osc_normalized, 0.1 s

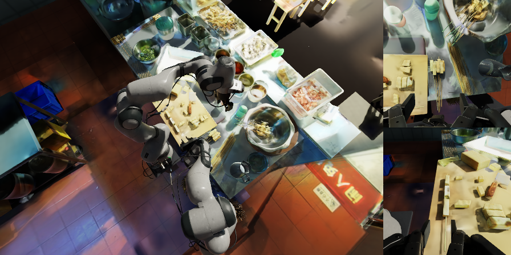R 178 264 168, 7 82 -58, 100 -8 0, 36. L 452 228 461, 0 -20 -98, -4 -98 20, 72. Camera 35 -19 1440, 18 24 -95, 80 -59 0

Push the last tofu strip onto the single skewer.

[0.000, 0.000, 0.000, 0.000, 0.000, 0.000, 0.19, 0.000, 0.000, 0.000, 0.000, 0.000, 0.000, -0.62]
